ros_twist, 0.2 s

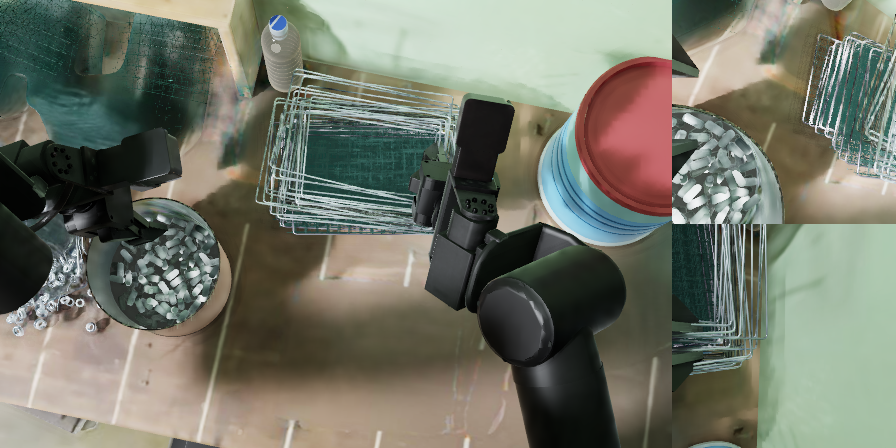R 496 -31 133, 63 13 -76, 11 -99 -8, 14. L 367 285 102, 16 -34 -93, -91 -42 0, 47. Camera 205 25 1058, 20 5 -98, 24 -97 0

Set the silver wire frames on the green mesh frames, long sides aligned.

right_twist: {linear: {x: 0.005, y: -0.001, z: 0.004}, angular: {x: -0.02, y: -0.01, z: 0.01}}
right_gripper: {position: 0.000}
left_twist: {linear: {x: -0.001, y: -0.002, z: -0.001}, angular: {x: 0.00, y: 0.00, z: 0.00}}
left_gripper: {position: 0.048}
